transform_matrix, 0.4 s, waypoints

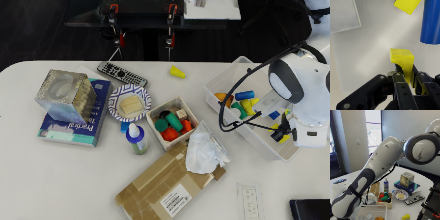R 562 451 25, -10 14 -98, -60 78 17, 15. Camera 810 64 687, -45 0 -89, 1 100 0
matrix: -0.793 -0.601 -0.101 0.562 -0.609 0.780 0.141 0.451 -0.006 0.174 -0.985 0.025; gripper: 0.015

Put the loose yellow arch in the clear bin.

matrix: -0.793 -0.601 -0.104 0.560 -0.610 0.780 0.140 0.449 -0.003 0.175 -0.985 0.026; gripper: 0.046
